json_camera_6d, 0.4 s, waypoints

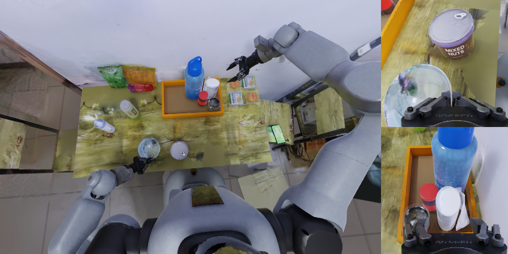R 197 -270 821, -58 21 79, -1 -97 25, 69. L -207 173 863, 47 -17 87, 29 96 3, 4. Camera 957, 1 -26 -97
{"right": {"position": [0.197, -0.270, 0.821], "rotation": [-0.815, -0.142, -0.562, -0.006, -0.968, 0.252], "gripper": 0.069}, "left": {"position": [-0.207, 0.173, 0.863], "rotation": [0.833, -0.235, -0.500, 0.286, 0.958, 0.027], "gripper": 0.004}}

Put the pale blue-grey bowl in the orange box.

{"right": {"position": [0.197, -0.270, 0.821], "rotation": [-0.815, -0.143, -0.562, -0.005, -0.967, 0.253], "gripper": 0.069}, "left": {"position": [-0.148, 0.014, 0.863], "rotation": [0.807, -0.344, -0.480, 0.416, 0.908, 0.049], "gripper": 0.000}}
